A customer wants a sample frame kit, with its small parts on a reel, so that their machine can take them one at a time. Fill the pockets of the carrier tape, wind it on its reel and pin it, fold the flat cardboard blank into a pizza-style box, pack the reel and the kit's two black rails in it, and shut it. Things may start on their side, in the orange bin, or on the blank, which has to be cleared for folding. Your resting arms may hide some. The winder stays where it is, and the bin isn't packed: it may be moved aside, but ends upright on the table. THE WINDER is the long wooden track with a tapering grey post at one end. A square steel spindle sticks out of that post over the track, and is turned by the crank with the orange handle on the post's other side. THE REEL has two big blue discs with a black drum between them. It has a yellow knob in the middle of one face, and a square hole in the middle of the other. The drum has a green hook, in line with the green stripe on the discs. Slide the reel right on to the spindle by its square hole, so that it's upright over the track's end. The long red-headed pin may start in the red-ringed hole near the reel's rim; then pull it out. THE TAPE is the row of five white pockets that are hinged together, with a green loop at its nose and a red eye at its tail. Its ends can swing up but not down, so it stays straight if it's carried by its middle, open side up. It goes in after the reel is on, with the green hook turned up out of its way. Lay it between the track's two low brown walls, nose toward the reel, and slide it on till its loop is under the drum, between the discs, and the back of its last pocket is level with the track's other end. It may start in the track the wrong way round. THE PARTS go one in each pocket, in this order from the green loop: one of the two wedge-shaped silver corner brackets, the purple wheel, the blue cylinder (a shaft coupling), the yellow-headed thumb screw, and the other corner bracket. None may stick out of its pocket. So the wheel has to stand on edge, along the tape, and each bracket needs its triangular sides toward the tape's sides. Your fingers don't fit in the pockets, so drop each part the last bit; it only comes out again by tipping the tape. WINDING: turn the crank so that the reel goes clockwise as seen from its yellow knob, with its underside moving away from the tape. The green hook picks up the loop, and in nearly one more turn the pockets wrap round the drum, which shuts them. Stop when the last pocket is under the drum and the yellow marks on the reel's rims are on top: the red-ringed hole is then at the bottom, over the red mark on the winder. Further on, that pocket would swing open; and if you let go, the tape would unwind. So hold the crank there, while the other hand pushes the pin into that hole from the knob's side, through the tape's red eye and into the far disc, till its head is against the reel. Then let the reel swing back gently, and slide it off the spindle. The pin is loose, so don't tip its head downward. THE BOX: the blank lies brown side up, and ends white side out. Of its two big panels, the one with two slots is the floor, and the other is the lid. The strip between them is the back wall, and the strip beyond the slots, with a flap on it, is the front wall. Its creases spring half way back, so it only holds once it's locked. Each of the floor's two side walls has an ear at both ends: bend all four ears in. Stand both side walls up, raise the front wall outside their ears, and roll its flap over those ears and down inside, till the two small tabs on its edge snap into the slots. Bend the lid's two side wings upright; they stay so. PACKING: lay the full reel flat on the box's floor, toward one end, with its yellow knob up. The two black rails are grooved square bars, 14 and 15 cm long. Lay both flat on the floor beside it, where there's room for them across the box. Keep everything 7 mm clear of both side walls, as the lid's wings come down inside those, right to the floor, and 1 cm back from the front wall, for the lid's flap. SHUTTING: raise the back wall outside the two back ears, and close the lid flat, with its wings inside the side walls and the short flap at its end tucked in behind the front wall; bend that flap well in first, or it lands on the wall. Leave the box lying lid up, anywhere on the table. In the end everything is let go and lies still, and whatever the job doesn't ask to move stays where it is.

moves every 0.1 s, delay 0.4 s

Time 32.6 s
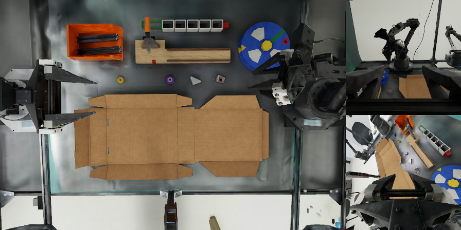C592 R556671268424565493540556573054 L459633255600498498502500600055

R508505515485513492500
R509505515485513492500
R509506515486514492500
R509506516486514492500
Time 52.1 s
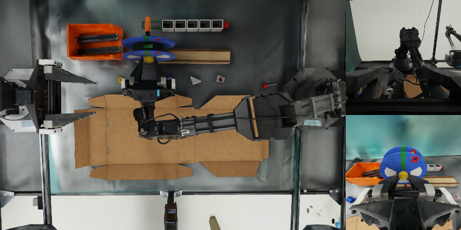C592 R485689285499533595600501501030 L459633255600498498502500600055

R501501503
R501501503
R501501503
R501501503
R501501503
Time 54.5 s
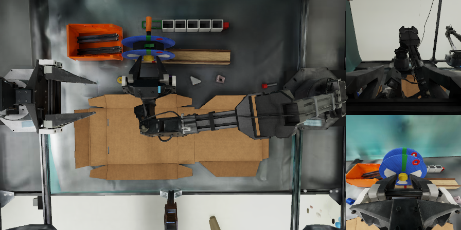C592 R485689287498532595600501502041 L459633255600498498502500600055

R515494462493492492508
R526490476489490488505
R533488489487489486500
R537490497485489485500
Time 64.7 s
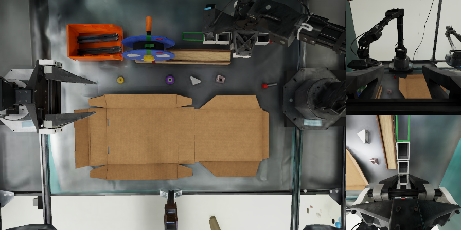C592 R551697301501600499502501600029 L459633255600498498502500600055

R497506491500500496490
R497507492500500496490
R495507493500500496490
R494506494500500496490
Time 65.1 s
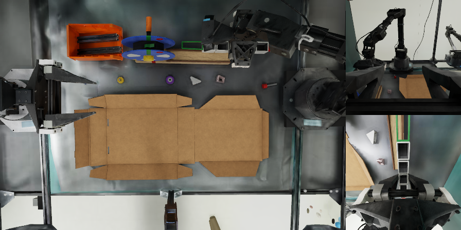C592 R550697295501600500502500600029 L459633255600498498502500600055

R495506495500500496490
R496504497
R498503499
R498502500
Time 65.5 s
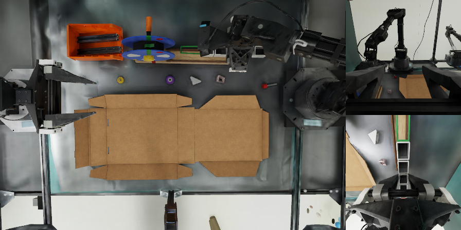C592 R549699292505600499502500600029 L459633255600498498502500600055

R498502500
R498502500
R498501500
hold
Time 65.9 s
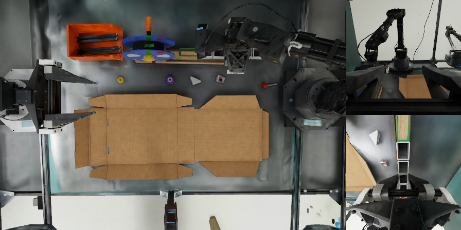C592 R549700292507600500502500600029 L459633255600498498502500600055

hold
hold
hold
hold
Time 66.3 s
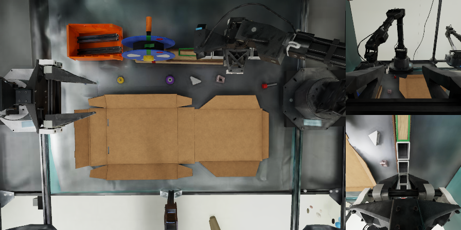C592 R548700291508600500502500600029 L459633255600498498502500600055

R500502499
R500504498
R500503497
R501502498
R502502499
R502502499
R502502499
R502502499
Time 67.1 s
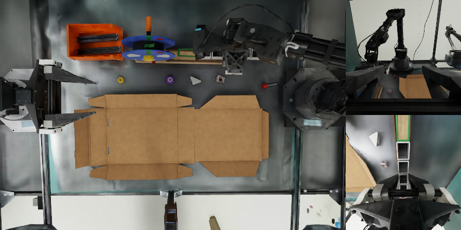C592 R548700291508600500502500600029 L459633255600498498502500600055

R502502499
R502502499
R502501499
hold
R500503500
R500506500
R501506500
R501506500500500501490
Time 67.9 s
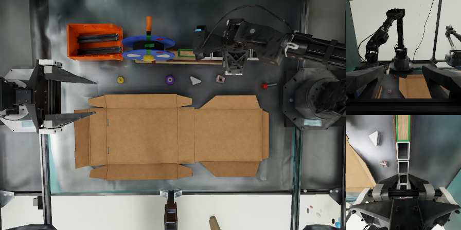C592 R548701291508600500502500600029 L459633255600498498502500600055

R501506500500500503490
R500506500500500505490
R500505501500500506490
R500502500500500504490
hold
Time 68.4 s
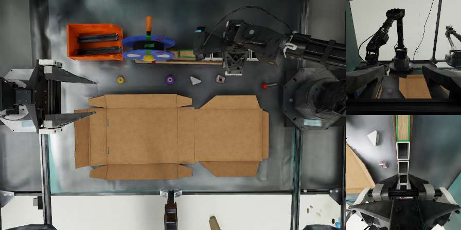C592 R548704291507600500502500600029 L459633255600498498502500600055

hold
hold
hold
R492499500
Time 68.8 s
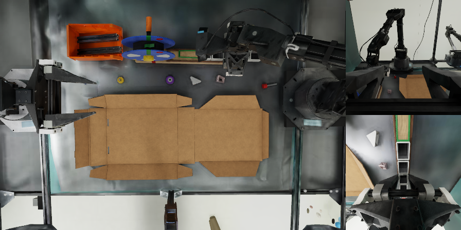C592 R548705291503600500502500600029 L459633255600498498502500600055

R484499501
R479499501
R478499500
R481499500
R486499500
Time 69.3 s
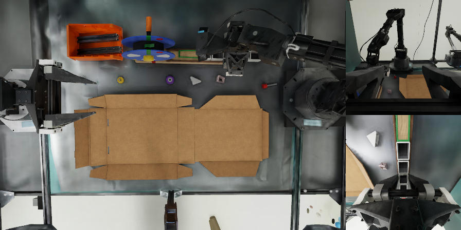C592 R547705291502600500502500600029 L459633255600498498502500600055

R488499500
R488499501
R487499500
R487499501
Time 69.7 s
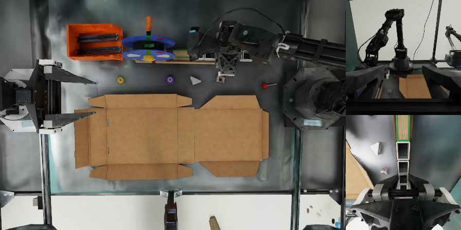C592 R542705291502600500502500600029 L459633255600498498502500600055

R487499501
R489499501
R492499500
R494499500
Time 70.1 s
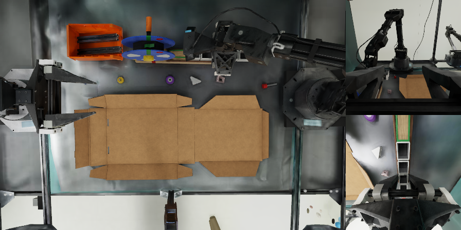C592 R539705291502600500502500600029 L459633255600498498502500600055

R495499500
R496499500
R496499500
R496499500
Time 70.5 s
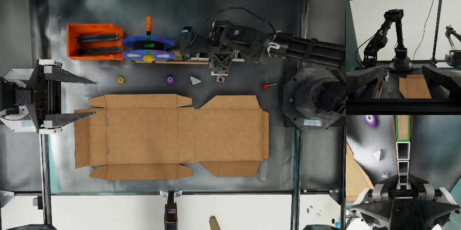C592 R538705291502600499502500600029 L459633255600498498502500600055

R498499500
hold
hold
hold
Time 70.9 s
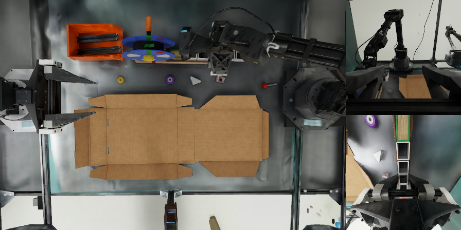C592 R537705291502600500502500600029 L459633255600498498502500600055

R499499501500500501517
R499499501500500501517
R500499501500500500514
hold
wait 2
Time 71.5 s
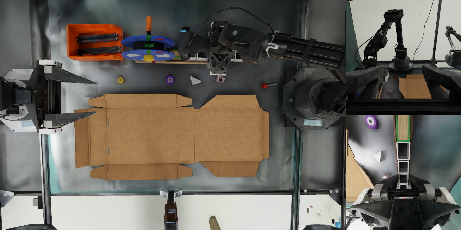C592 R536705291502600500502500600036 L459633255600498498502500600055

hold
R500482500500498500500
R499465499501496500500
R496461498503488500500
R493466496505481500500
R492474494505478499500
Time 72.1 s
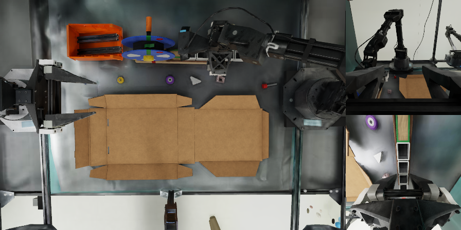C592 R536704291502600499502501600044 L459633255600498498502500600055

R492477494505477499500
R491479495506477499500
R490480494506477500500
R486483492506477499500
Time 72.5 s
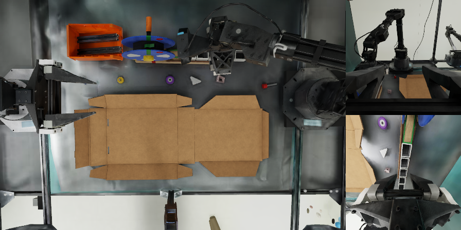C592 R535693290503600504483497599044 L459633255600498498502500600055

R484485490505478499500
R480490487505478498500
R478496486506478497500
R474502482506477496500
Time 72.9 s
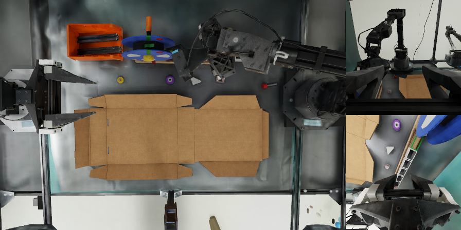C592 R532688289503599510459492591044 L459633255600498498502500600055

R470505480506477495500
R468508479505478495500
R467510478505478495500
R470513480506478494500
